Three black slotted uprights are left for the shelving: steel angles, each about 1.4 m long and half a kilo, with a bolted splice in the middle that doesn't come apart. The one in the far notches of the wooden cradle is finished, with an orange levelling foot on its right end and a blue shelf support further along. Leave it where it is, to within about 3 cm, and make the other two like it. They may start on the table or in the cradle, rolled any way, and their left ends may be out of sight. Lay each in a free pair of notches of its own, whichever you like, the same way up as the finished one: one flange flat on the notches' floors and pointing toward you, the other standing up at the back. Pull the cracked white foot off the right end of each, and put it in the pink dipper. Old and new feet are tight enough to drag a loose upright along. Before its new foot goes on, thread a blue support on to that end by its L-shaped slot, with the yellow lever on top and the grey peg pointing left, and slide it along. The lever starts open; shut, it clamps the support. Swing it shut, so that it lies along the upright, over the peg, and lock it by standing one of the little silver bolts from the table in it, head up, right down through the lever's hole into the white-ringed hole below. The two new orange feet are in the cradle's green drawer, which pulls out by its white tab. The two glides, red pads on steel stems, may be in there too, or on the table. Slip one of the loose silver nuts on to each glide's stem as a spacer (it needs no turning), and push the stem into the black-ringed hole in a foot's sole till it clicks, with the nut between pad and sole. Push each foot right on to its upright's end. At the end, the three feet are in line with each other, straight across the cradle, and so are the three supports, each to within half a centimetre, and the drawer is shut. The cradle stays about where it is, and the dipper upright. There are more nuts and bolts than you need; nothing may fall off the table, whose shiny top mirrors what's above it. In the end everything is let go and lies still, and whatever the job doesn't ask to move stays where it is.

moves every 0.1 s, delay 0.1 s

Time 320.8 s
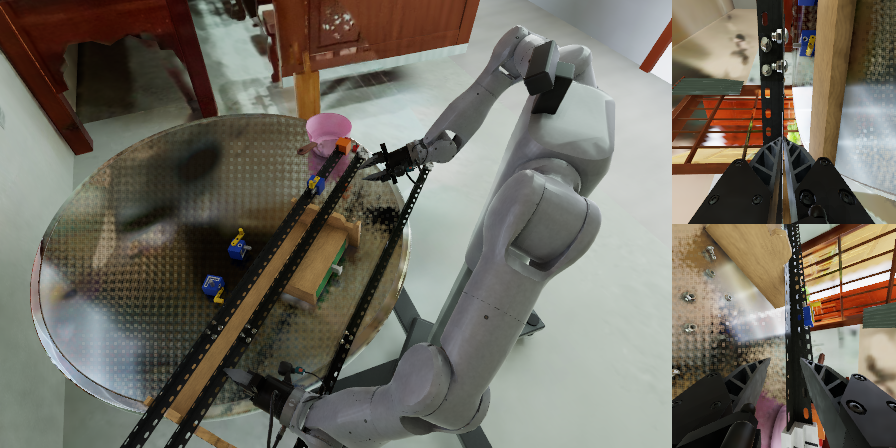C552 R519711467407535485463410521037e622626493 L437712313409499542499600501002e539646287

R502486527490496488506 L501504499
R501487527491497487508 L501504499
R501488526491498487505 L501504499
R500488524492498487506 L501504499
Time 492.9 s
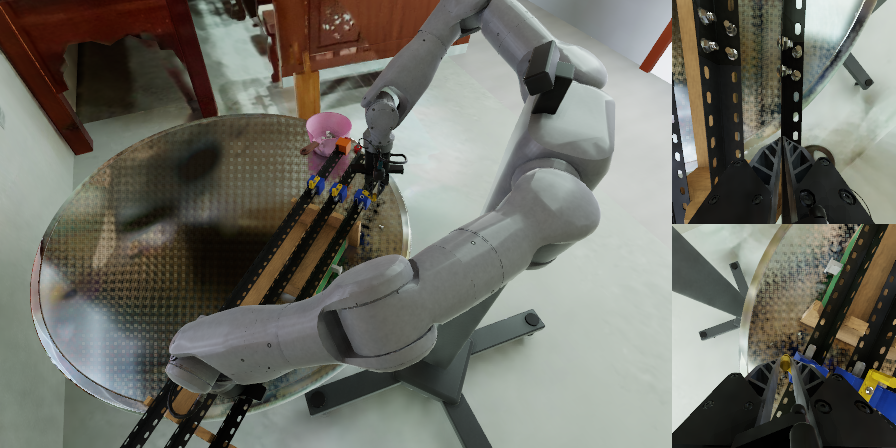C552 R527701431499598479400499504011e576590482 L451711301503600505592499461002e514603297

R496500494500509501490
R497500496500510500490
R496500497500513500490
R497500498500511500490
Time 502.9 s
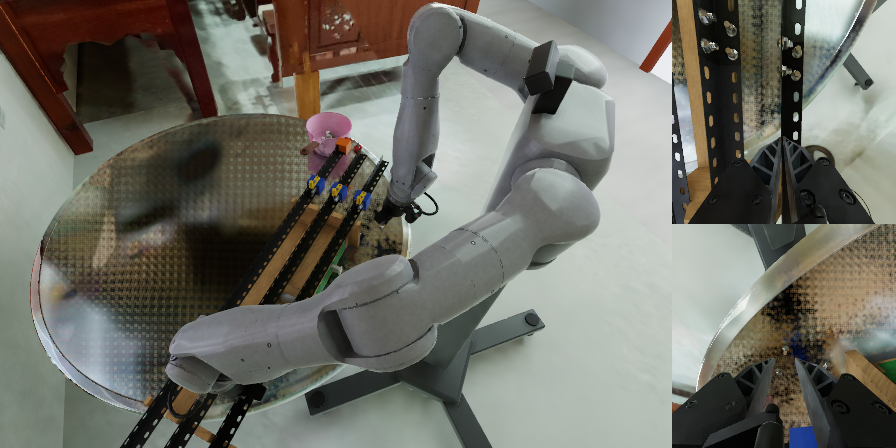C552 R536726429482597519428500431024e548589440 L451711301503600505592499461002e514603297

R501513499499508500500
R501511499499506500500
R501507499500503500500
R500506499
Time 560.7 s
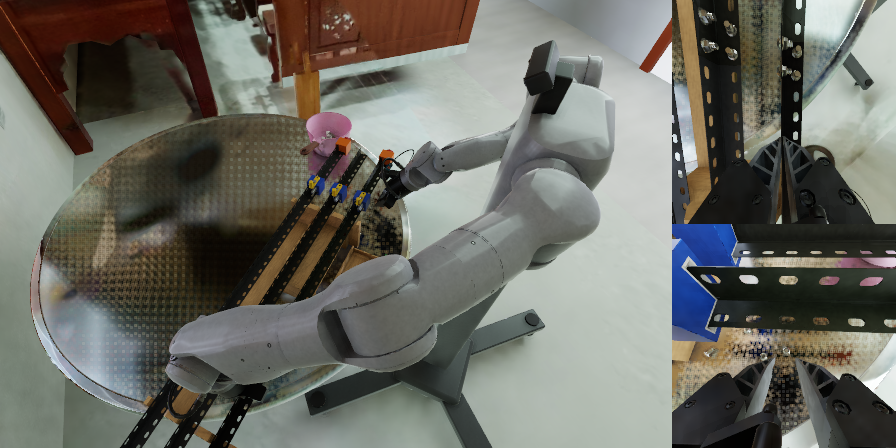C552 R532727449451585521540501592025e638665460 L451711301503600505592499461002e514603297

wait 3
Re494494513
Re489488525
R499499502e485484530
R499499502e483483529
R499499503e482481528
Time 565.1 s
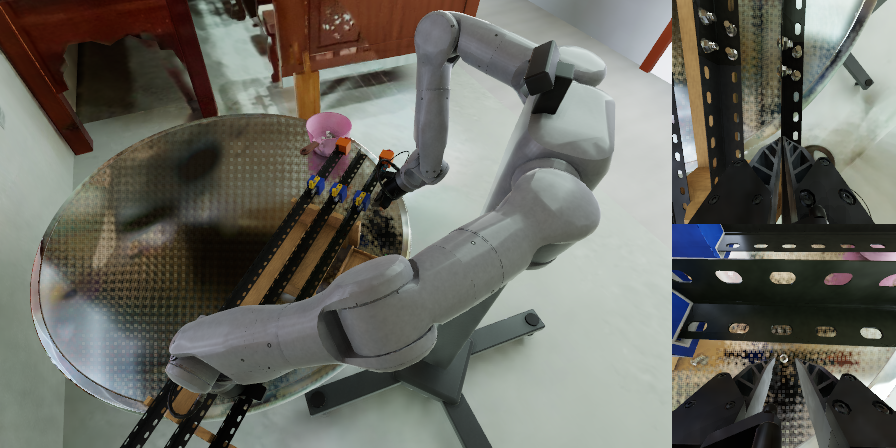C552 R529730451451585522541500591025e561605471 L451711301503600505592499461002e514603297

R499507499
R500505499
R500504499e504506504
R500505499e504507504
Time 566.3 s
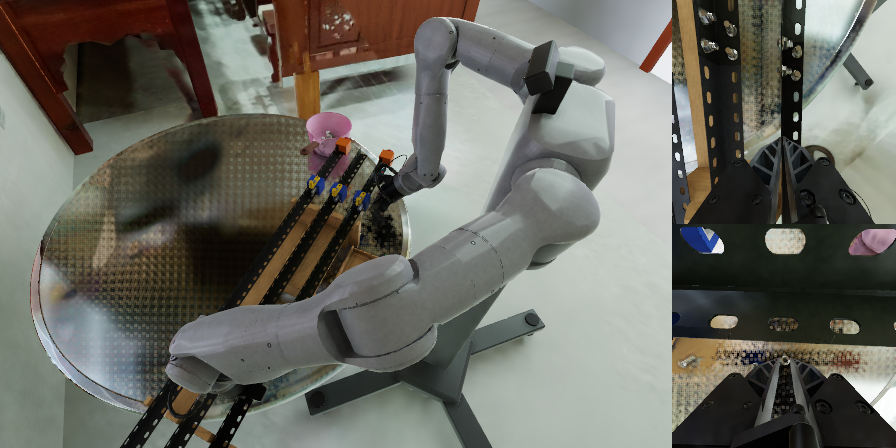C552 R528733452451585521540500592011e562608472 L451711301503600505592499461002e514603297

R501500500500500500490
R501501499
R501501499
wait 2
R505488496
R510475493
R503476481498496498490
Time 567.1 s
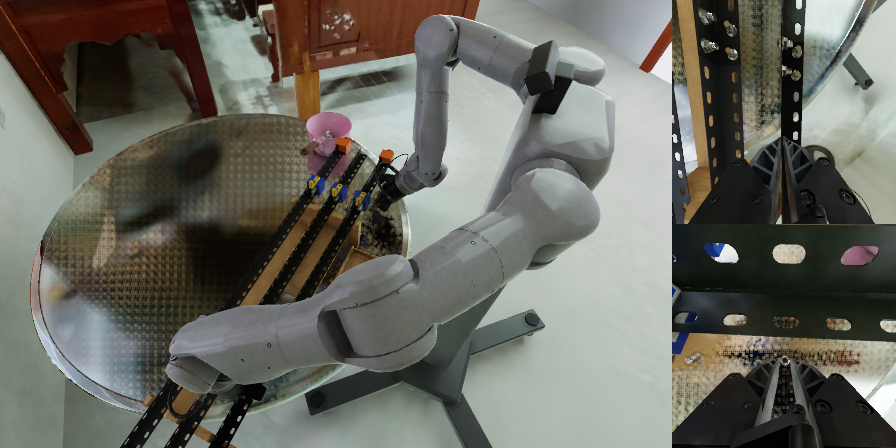C552 R530730450452585521540500592011e562607472 L451711301503600505592499461002e514603297

R495485470496493497490
R491490467496492497490
R492492466496492497490
R491493464496492497490
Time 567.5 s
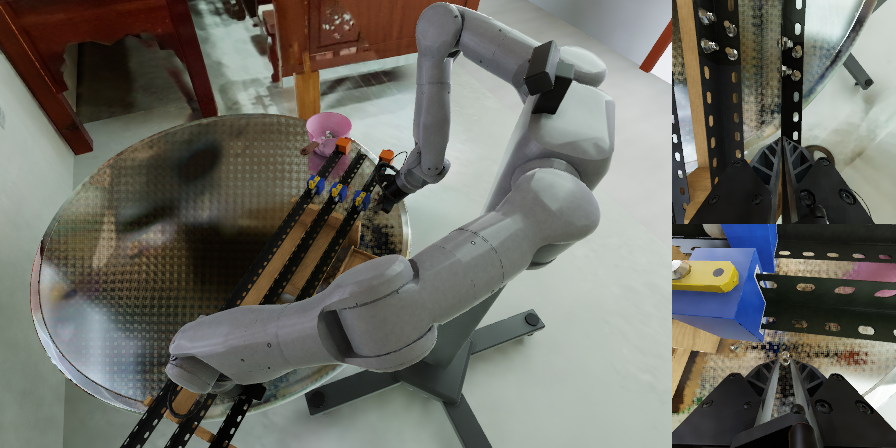C552 R529725440454588514532502595011e561600470 L451711301503600505592499461002e514603297

R491493462496491497490
R493495475497494498490
R492495476497494498490
R492495469497493497490
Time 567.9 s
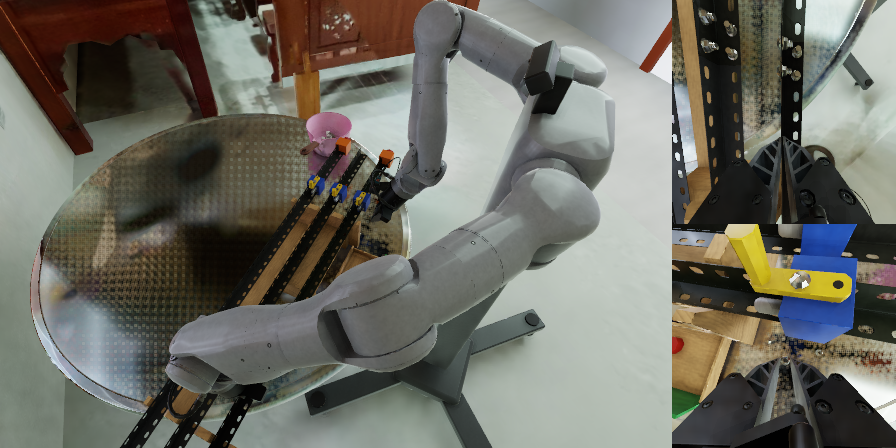C552 R526723427458590505523506597011e558599466 L451711301503600505592499461002e514603297

R489493463496492497490
R493495475497494498490
R492495476498494499490
R492495470498493498490
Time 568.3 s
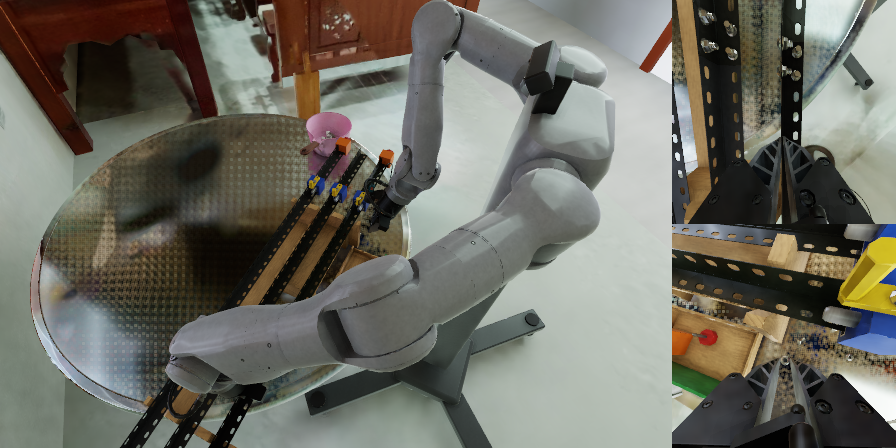C552 R524721416461592497514509599011e556598463 L451711301503600505592499461002e514603297

R489493463497492498490
R493496477498495499490
R492495477499494502490
R491494471501492503490
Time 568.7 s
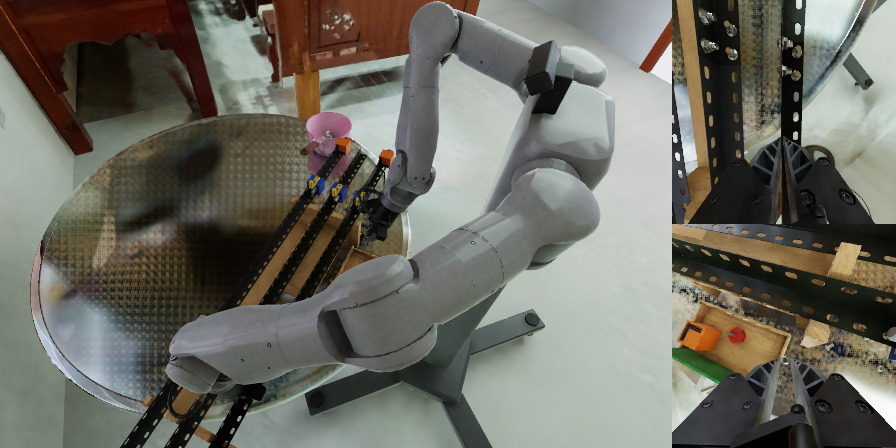C552 R520719405463593491506511599011e553597458 L451711301503600505592499461002e514603297

R490494468501492503490
R489493467503491506490
R488492467505490509490
R491494471504492508490
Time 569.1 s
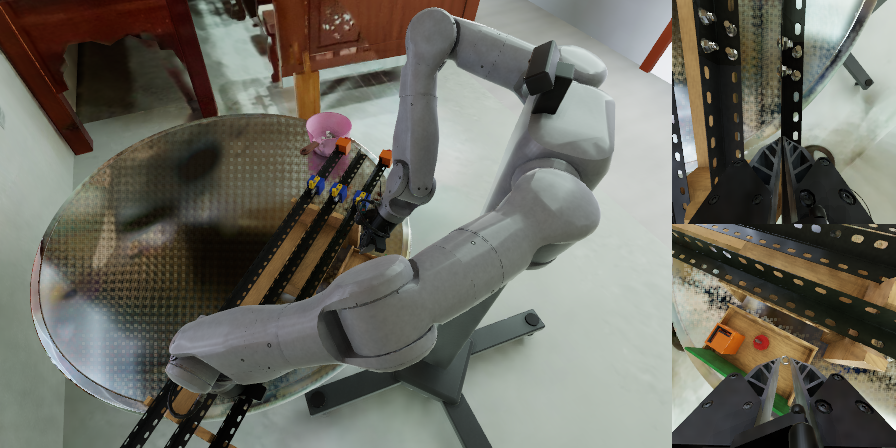C552 R516716393458590490494508600011e549597450 L451711301503600505592499461002e514603297

R491496475504493507490
R490498477504493508490
R493499479503494506490
R497507489501497503490
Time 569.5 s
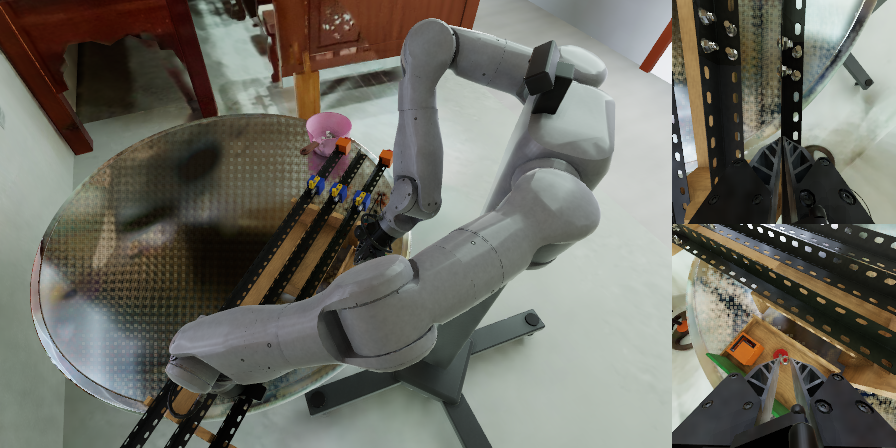C552 R512714384449586491484501599011e546598440 L451711301503600505592499461002e514603297

R497511496e499516501
R499513500e500517505
R500508500
R499506500
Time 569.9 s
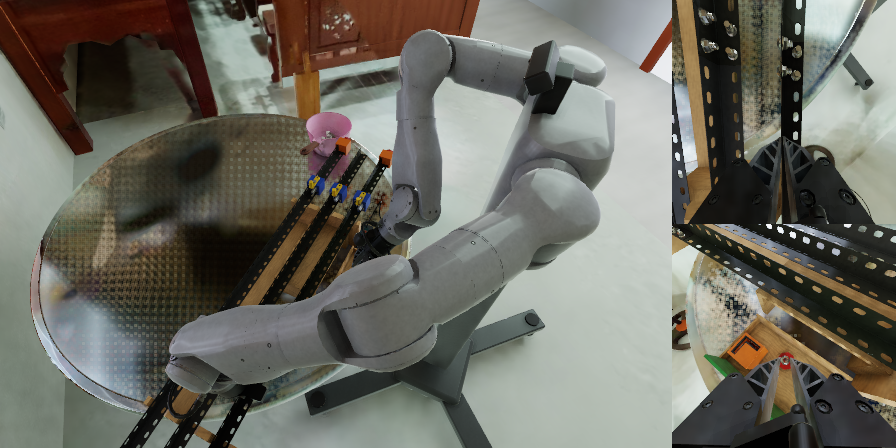C552 R511717382448585490482500598011e545603438 L451711301503600505592499461002e514603297

R499507501
R499507500
R500507499e501511505
R500506499e501512506
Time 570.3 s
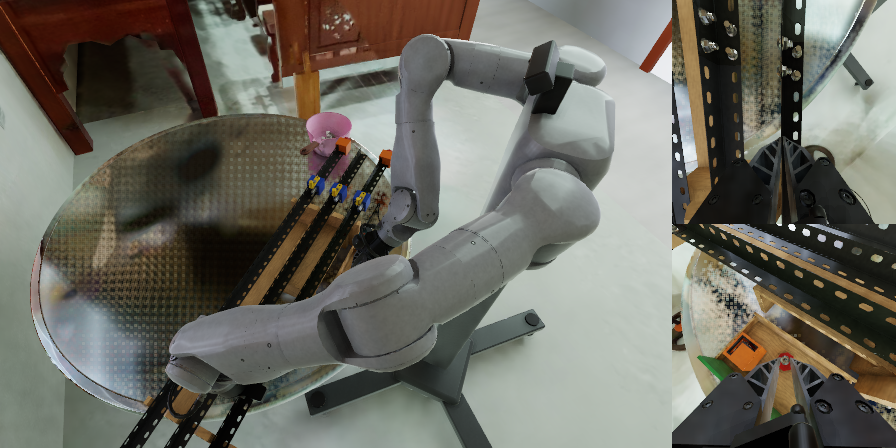C552 R510720382448585491482500598011e545605438 L451711301503600505592499461002e514603297

R500506500
R499505500
R499503500
R500502500
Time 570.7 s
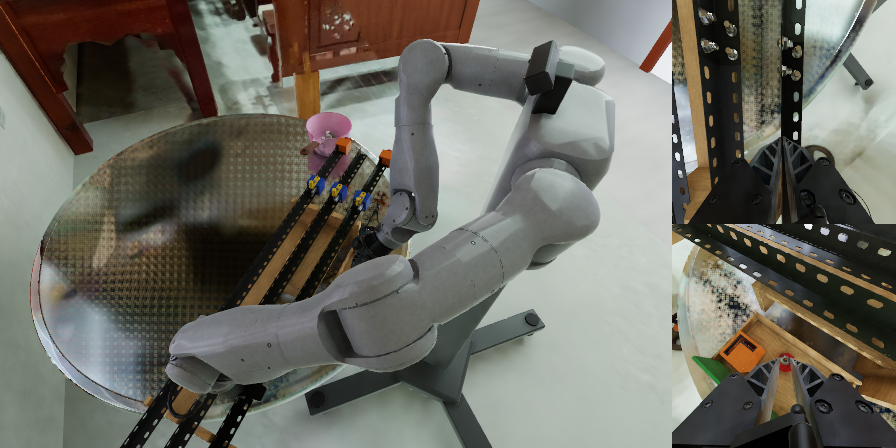C552 R510721382448585491482500598011e545608439 L451711301503600505592499461002e514603297

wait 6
R500501500
R500502501
R500502501
hold
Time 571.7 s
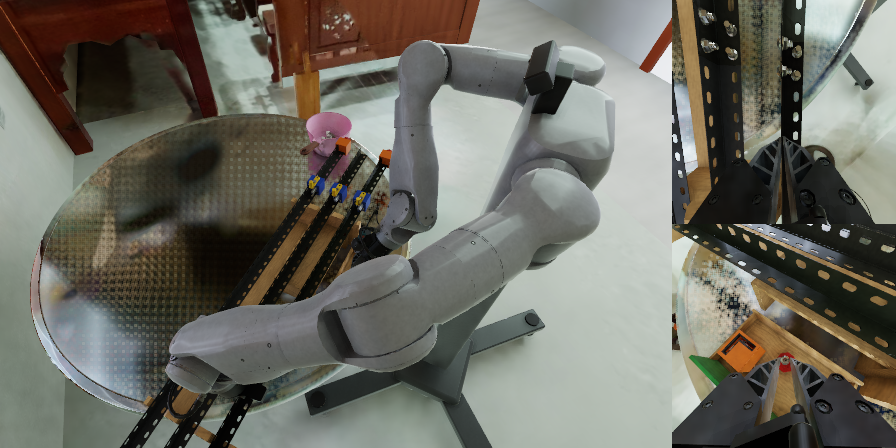C552 R510722382448585490482500598011e545608439 L451711301503600505592499461002e514603297

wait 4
R500501500
R500502500
R500503500
R500503500
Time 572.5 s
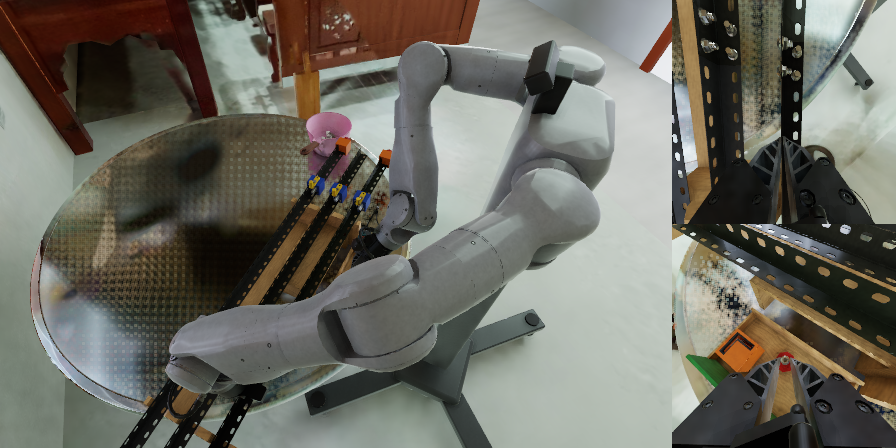C552 R510723382448585490482500598011e545609439 L451711301503600505592499461002e514603297

R500504499
R500503499e501508505
Re501507505
hold
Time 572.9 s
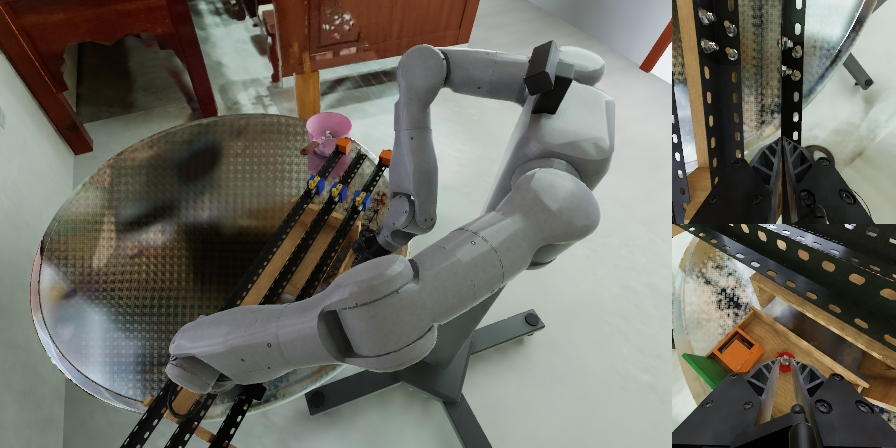C552 R510724382448585490481500598011e545611440 L451711301503600505592499461002e514603297

hold
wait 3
R500503500
R500505500
R501505500
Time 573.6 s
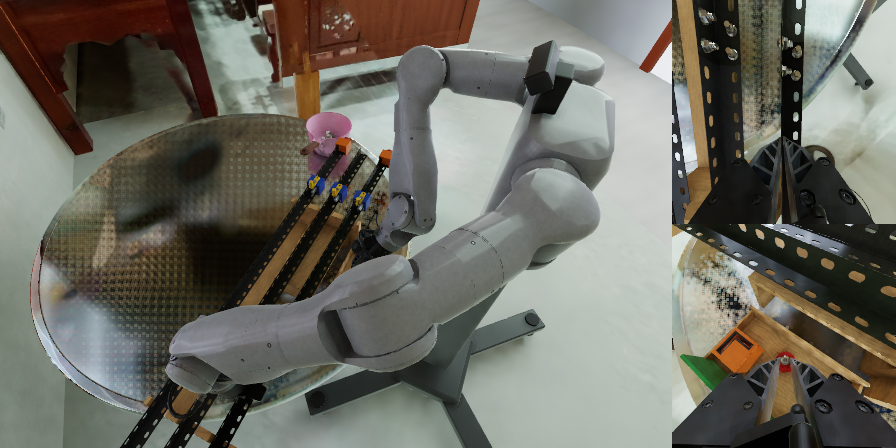C552 R510725382448585491482500598011e546612440 L451711301503600505592499461002e514603297

R501505500
R500506500
R500506500
R501503499e501506503
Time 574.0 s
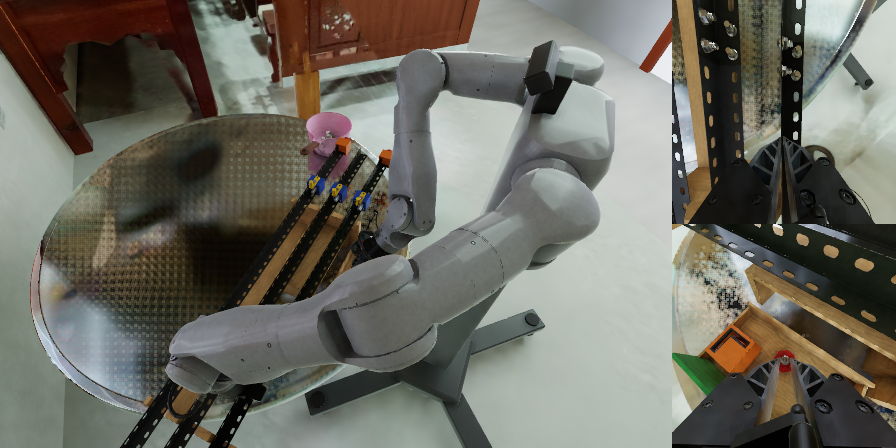C552 R510727382448585491482500598011e546613440 L451711301503600505592499461002e514603297

Re501505504
R501501500500500499514
R500500500500500499514
R499500500500500500511
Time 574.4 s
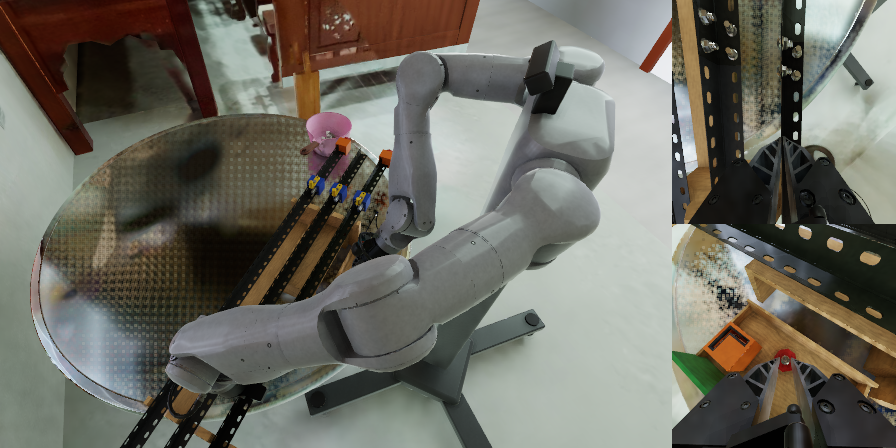C552 R510728382448585491482500598018e546615441 L451711301503600505592499461002e514603297

R500500499
hold
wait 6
R500483499500498500500
R500465498500497499500
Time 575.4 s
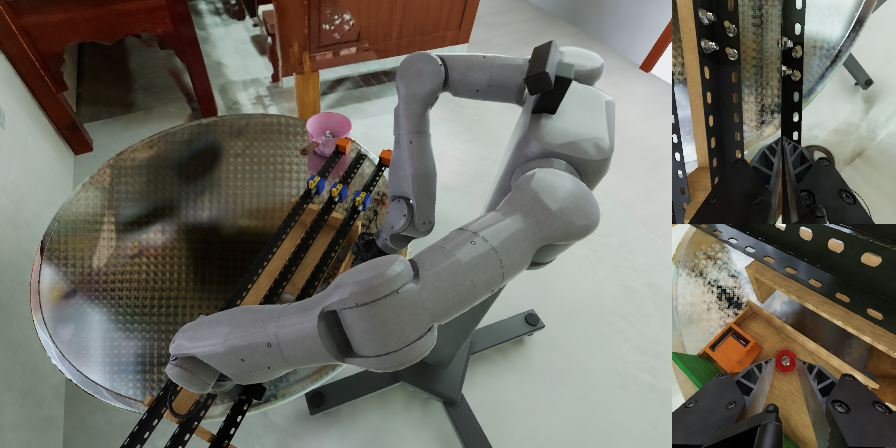C552 R510727382448585490481500598024e546614441 L451711301503600505592499461002e514603297

R497472496501490498505
R497489494502484498505
R498497494503483497507
R497498493504483497505
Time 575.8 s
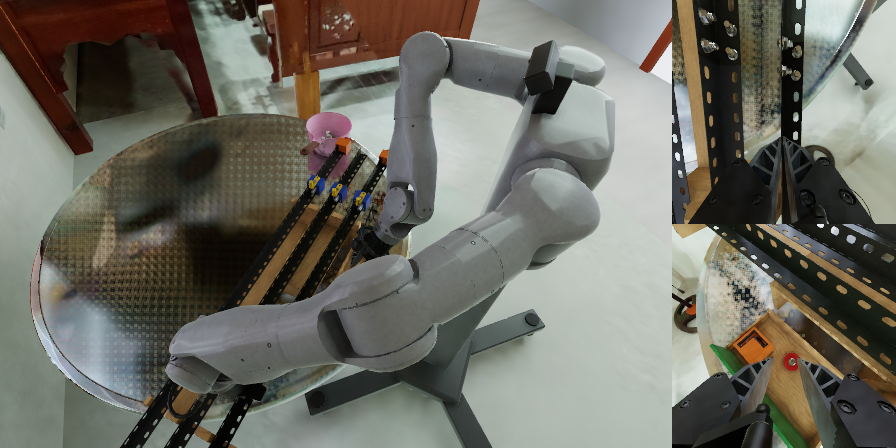C552 R511719379454587483465499594030e546605442 L451711301503600505592499461002e514603297

R496498492503483498507
R498499492503483498505
R498499494503483497507
R498499493503482497505
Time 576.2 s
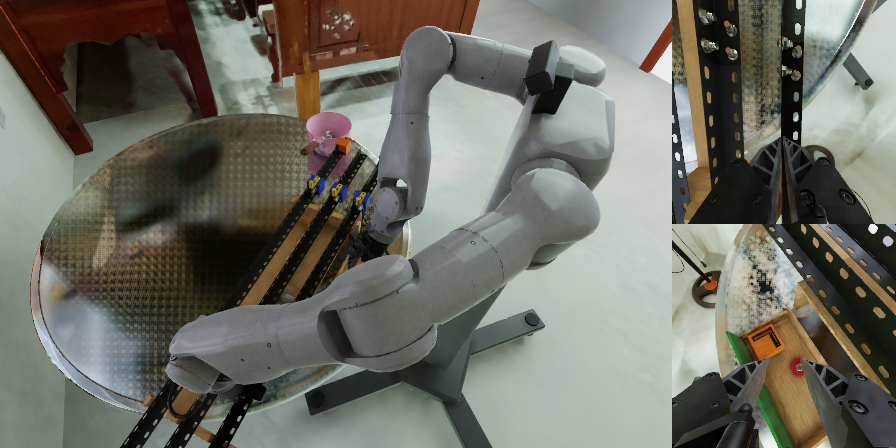C552 R511719375463590476442498581038e546601440 L451711301503600505592499461002e514603297

R497499494503483497507e499497496
R497499493504483497505e499500496
R497498494501491498500
R498499494501492499505
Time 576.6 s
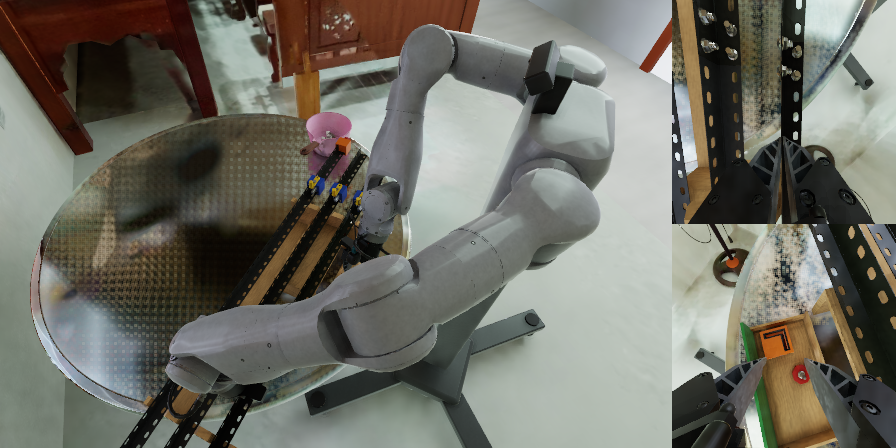C552 R511719372474592473424498565046e545600437 L451711301503600505592499461002e514603297

R500500494502489498500
R499499495502489498500
R498499496502490498500e500504500
R498500497502490498500e500506502
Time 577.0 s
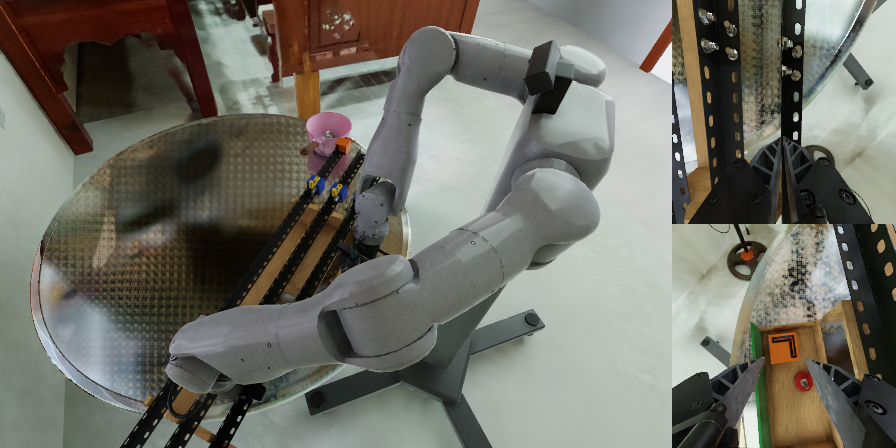C552 R511719370481594471415499553050e545599435 L451711301503600505592499461002e514603297

R499499494501491498500
R499499496501493499500
R499499498500496499500
R498500501e500503504
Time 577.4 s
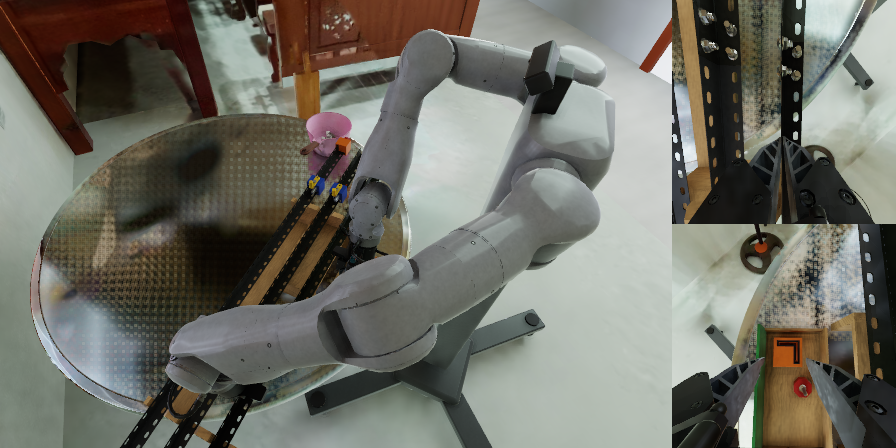C552 R511719368486594470409500542050e545601434 L451711301503600505592499461002e514603297

R498499501e500503504
hold
hold
hold
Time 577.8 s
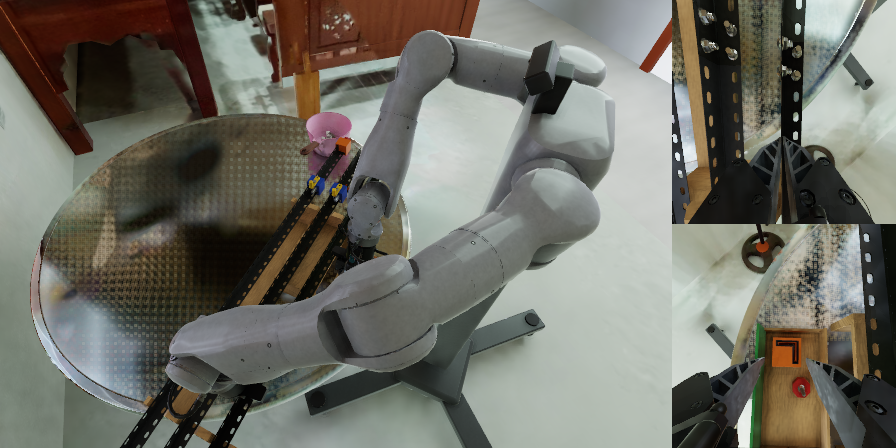C552 R511719368487595470409500542050e545602435 L451711301503600505592499461002e514603297

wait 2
R498507499
R497512498
R498512498
R498510497e500516503
R498509497e500516505
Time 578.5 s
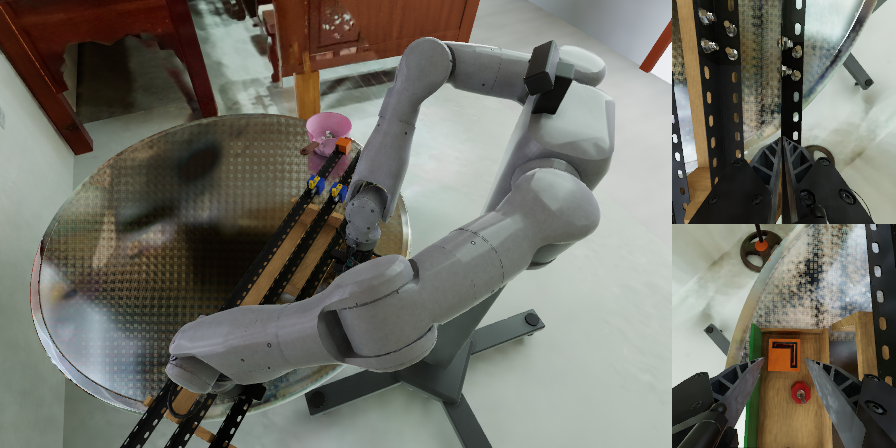C552 R510722368487595471409500542050e544605434 L451711301503600505592499461002e514603297

R499508497
R499505499
R498504499
R499505499
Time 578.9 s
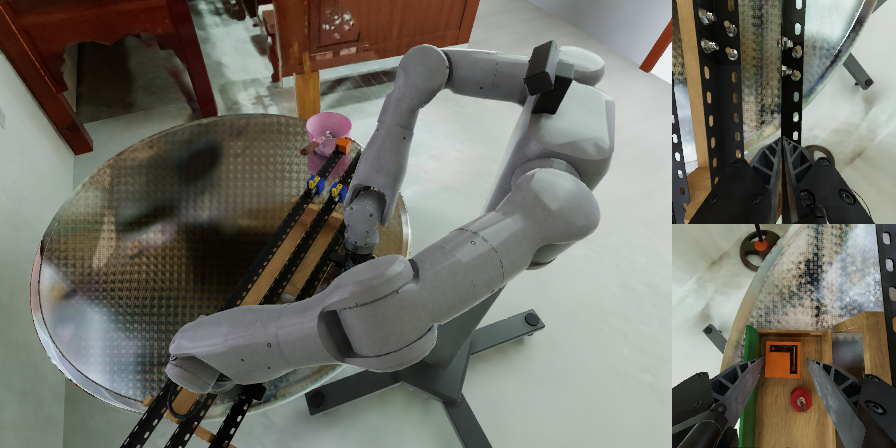C552 R509725367487595470409501542050e545609435 L451711301503600505592499461002e514603297

R499505499e501513505
R499505498e502514506
R499505498
R499503499
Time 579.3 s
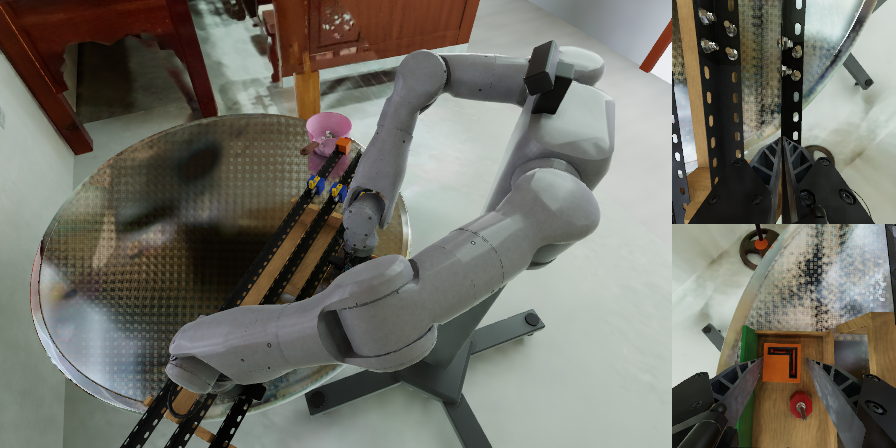C552 R509727366487595470409500542050e545612436 L451711301503600505592499461002e514603297

hold
R500500500501500501460
R500500500501500501460
R501500499500500500461
